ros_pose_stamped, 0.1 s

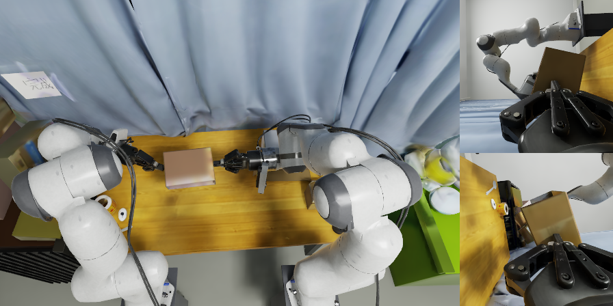R 387 43 290, -8 100 0, 9 1 100, 0. L 368 242 302, -38 -93 -3, 5 1 -100, 0. Camera -134 10 1202, 53 -2 -85, -2 -100 0
right_pose: {position: {x: 0.3870, y: 0.0430, z: 0.2902}, orientation: {x: -0.005, y: -0.709, z: -0.703, w: 0.060}}
right_gripper: {position: 0.0000}
left_pose: {position: {x: 0.3679, y: 0.2422, z: 0.3022}, orientation: {x: -0.154, y: -0.701, z: 0.686, w: 0.119}}
left_gripper: {position: 0.0000}

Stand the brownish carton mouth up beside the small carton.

right_pose: {position: {x: 0.3668, y: 0.0223, z: 0.3034}, orientation: {x: -0.169, y: -0.698, z: -0.687, w: 0.106}}
left_pose: {position: {x: 0.3690, y: 0.1987, z: 0.3025}, orientation: {x: 0.013, y: -0.693, z: 0.707, w: 0.140}}
left_gripper: {position: 0.0004}
